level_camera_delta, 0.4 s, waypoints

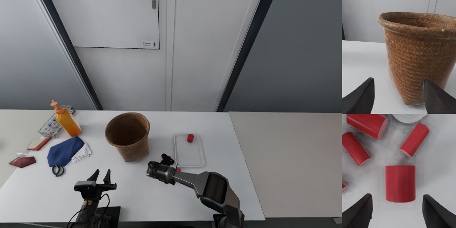R -10 815 282, 20 95 24, 81 -2 -58, 56. L -302 685 250, 0 15 99, 100 -4 1, 53. Camera 897, 2 73 68, 100 -3 0

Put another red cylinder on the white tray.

R514560509501498500511 L500500500500500500501
